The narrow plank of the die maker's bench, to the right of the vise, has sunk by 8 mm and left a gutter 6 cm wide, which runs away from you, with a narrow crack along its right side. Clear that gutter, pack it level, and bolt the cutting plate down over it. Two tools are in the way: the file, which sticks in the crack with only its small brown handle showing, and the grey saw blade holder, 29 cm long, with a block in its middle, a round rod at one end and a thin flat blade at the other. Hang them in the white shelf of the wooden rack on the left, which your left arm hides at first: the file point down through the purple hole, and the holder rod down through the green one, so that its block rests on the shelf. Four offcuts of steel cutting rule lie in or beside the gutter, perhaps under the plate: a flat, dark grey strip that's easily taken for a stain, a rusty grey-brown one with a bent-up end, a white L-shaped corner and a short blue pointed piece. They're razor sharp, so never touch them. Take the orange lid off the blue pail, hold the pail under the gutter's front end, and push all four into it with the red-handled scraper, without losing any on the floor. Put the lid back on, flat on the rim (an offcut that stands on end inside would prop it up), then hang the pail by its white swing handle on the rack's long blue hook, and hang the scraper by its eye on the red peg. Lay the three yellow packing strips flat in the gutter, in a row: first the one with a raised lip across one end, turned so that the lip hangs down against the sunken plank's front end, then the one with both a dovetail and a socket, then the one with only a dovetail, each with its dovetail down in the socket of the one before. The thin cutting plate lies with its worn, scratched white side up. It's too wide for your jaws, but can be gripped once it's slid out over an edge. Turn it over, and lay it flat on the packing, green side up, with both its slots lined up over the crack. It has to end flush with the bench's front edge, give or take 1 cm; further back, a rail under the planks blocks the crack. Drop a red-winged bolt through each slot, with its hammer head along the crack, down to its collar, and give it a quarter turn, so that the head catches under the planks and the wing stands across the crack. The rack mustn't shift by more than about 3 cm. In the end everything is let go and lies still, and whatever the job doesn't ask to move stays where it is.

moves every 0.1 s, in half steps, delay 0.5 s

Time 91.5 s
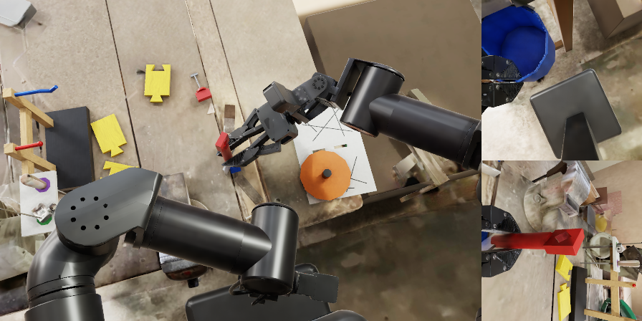C576 R494711301422546458456508590021e604645279 L515740240501600497483497402003e453636257

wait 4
R501480503
R500458504500502500490
R498460510502504501490
R496476514502506501490
R496490531499518502490
R493494552499528502490
R495500563500534500490
R493500567500536500490
R495500568498538499490
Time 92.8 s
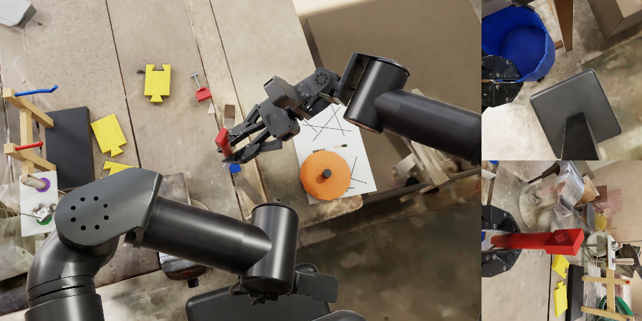C576 R494706302422547459458509590021e606643279 L515740240501600497483497402003e453636257

R495500569498538499490
R493500569500538500490e506514492
R493500569499538502490e504518491
R496498535499522502490
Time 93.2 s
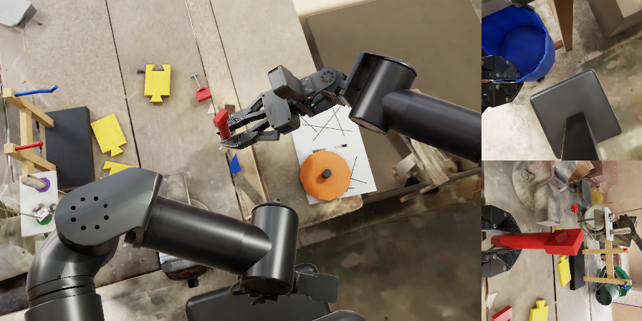C576 R493706314415547477478509597021e608643278 L515740240501600497483497402003e453636257

R496498531500518500490
R493496543499524502490
R493498543499522502490
R494498519500512500490
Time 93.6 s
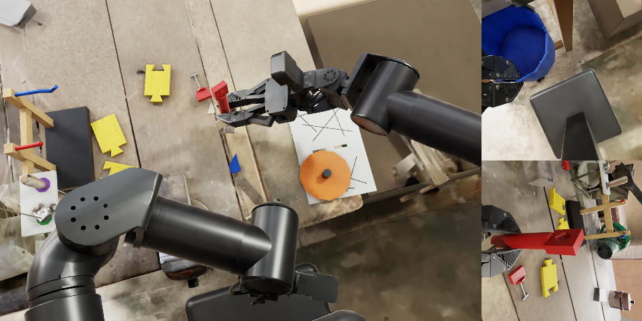C576 R492707329412548502507509599021e610644276 L515740240501600497483497402003e453636257

R495496517500510500490
R493496521499512502490
R495498522499512502490
R496498516500510500490
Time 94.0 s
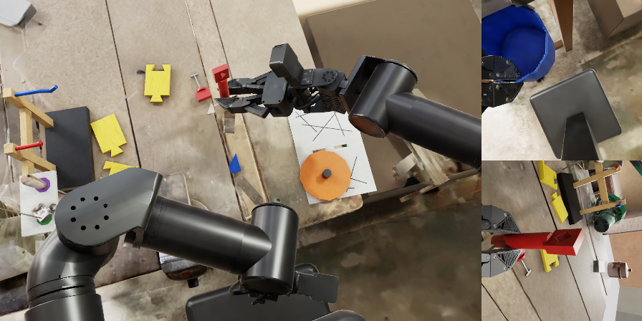C576 R491707339414548518525510596021e609645276 L515740240501600497483497402003e453636257

R496496516500508500490
R493494512499506502490
R494496515499508502490
R496498516500508500490
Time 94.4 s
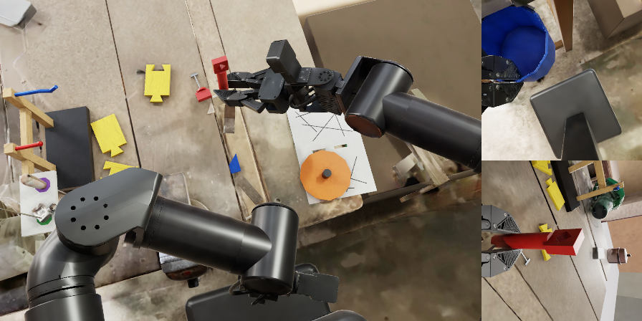C576 R491708343416548525533510594021e608646276 L515740240501600497483497402003e453636257

R495498507
R495496502
R497496501
R497494501
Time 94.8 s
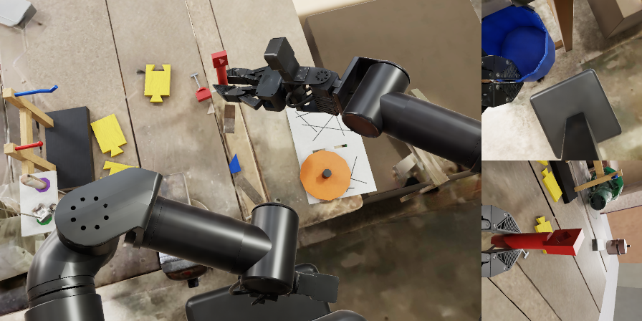C576 R491708346417548530539510592021e608647276 L515740240501600497483497402003e453636257

R497494501
R497496501
R497496501
R497496501
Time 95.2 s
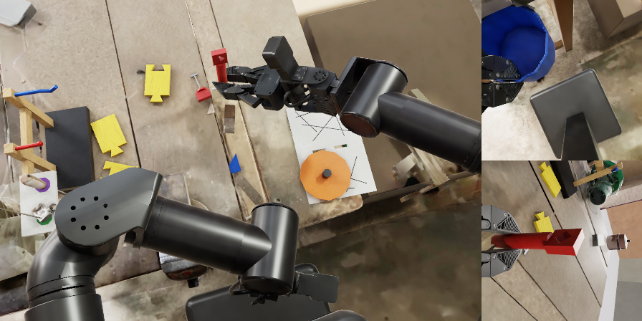C576 R490708347418548531540510591021e607647277 L515740240501600497483497402003e453636257

R497494501
R497494501
R498496499
R498496499
R497496501
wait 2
R498496499
R498496499
hold
R497504501
R497510501
R497510501
R498512499
R498514499
R499516497
R500516496
R499516497
R499516497
R499516497
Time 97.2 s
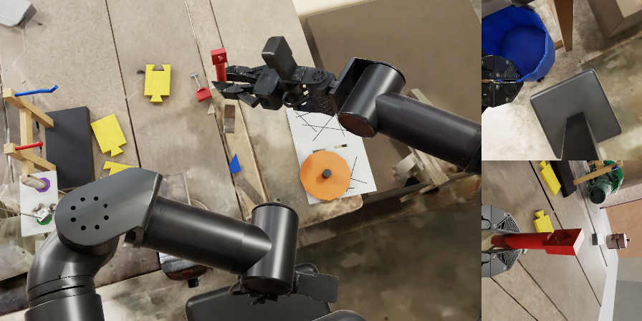C576 R490710348418548532541510591021e606648277 L515740240501600497483497402003e453636257

R499514497
R499510497
R500500500
hold
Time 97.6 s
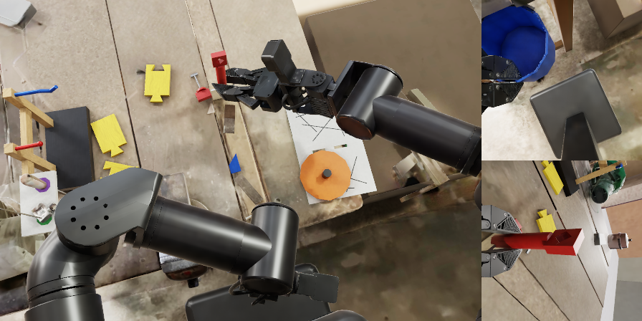C576 R490712347418548532541510591021e605649276 L515740240501600497483497402003e453636257

hold
hold
hold
R505502483
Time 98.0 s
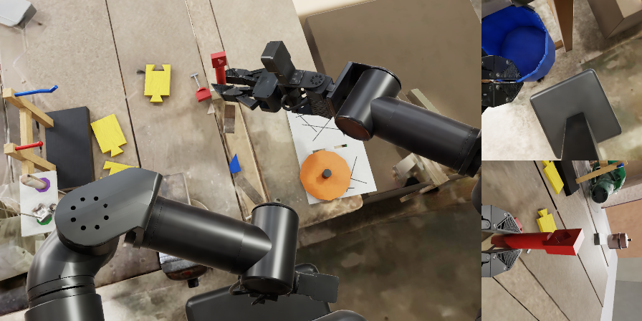C576 R490713348418547532540509591021e605650276 L515740240501600497483497402003e453636257

R508504465497500501490
R513508458
R514510456496500498490
R515514454
R515512454494500498490
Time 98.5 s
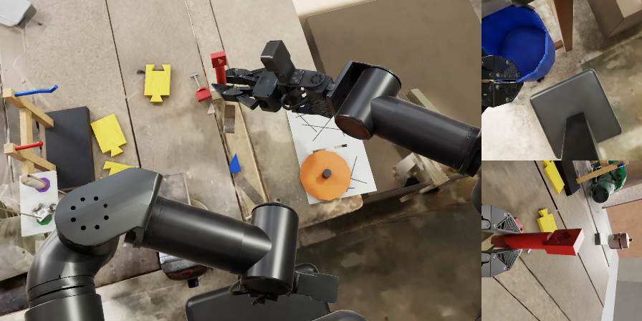C576 R490713347418548531540510591021e605649276 L515740240501600497483497402003e453636257

R516516452494500498490
R516516452494500498490
R517518451493500497490
R517518451493500497490
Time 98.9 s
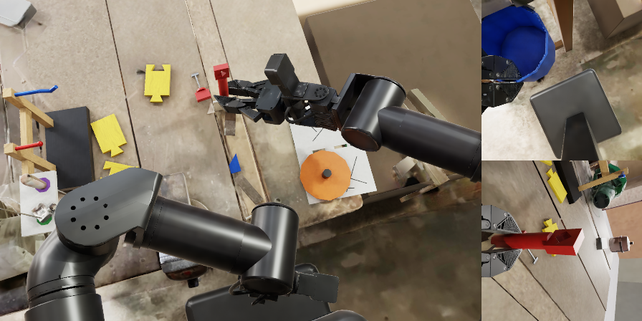C576 R492713339418548531540511591021e611649274 L515740240501600497483497402003e453636257

R517516449495498496490
R518516447495498496490
R519516449493500497490e525506476
R519516449493500497490e525506476
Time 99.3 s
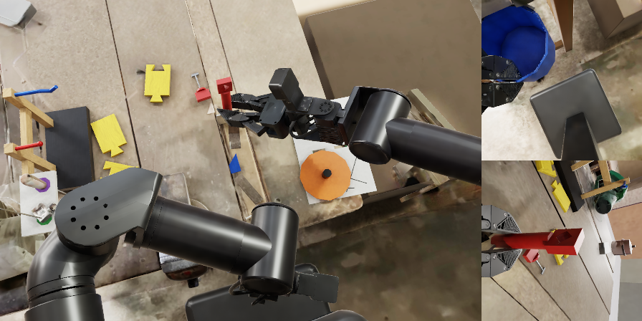C576 R493713332418549530541513590021e615648271 L515740240501600497483497402003e453636257

R517514449493500497490
R517514449493500495490
R519512449495500496490
R517512449494500498490
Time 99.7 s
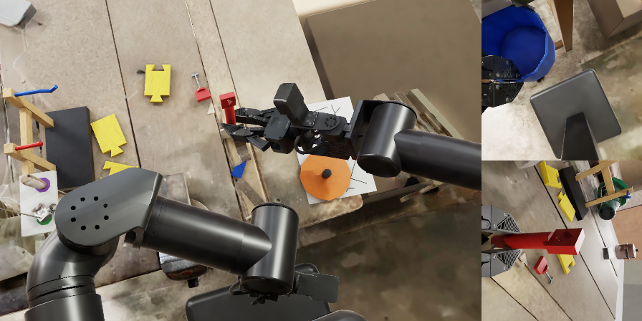C576 R496713323418550528540515590021e619647268 L515740240501600497483497402003e453636257

R517512449494500498490
R517512449493500497490
R517516451493500497490
R517518451494500498490
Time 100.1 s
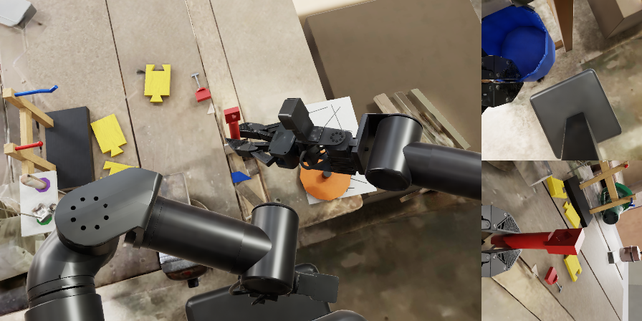C576 R498713313419552527541517590021e624647264 L515740240501600497483497402003e453636257

R517518449494498498490
R518518447493498495490
R520518448493500495490
R521516446493500497490
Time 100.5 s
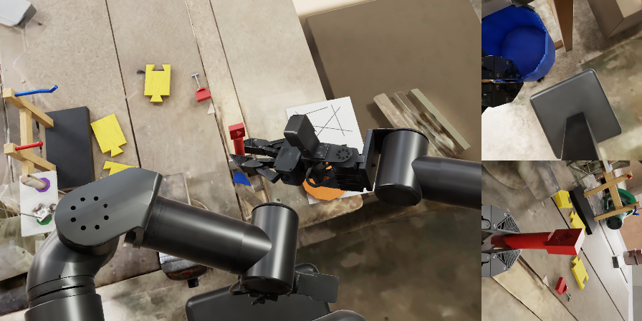C576 R501713305419553525541520589021e628645261 L515740240501600497483497402003e453636257

R521516446493500497490
R521516446493500495490
R517516449493500495490
R517518451493500495490
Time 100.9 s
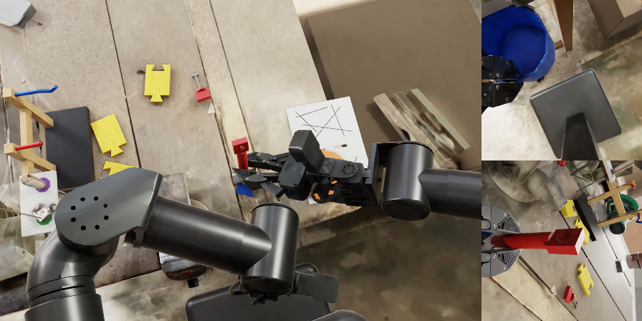C576 R503713296419554524541521589021e631644258 L515740240501600497483497402003e453636257

R516520457493500497490
R517516459493498497490
R517516459493498495490
R517516459495500496490e513500479
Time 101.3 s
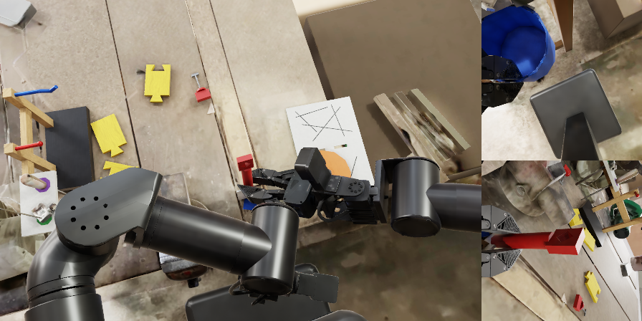C576 R505713288420555523541523588021e634643256 L515740240501600497483497402003e453636257

R516514461e513502479
R517514459493500495490
R514510473495500496490
R512508477
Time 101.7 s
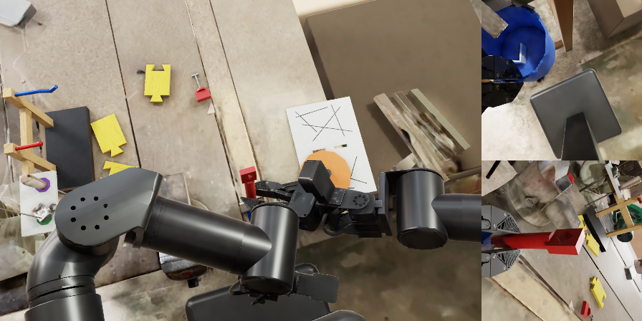C576 R507714281420556521541525588021e636642253 L515740240501600497483497402003e453636257

R512508477496500498490
R511510479
R508510486
R509508484497500497490
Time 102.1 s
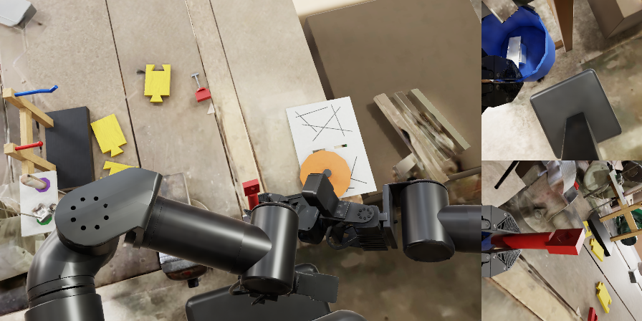C576 R508714276420557520541526588021e638641251 L515740240501600497483497402003e453636257

R510508481
R510508481
R510508482496500498490
R507508488
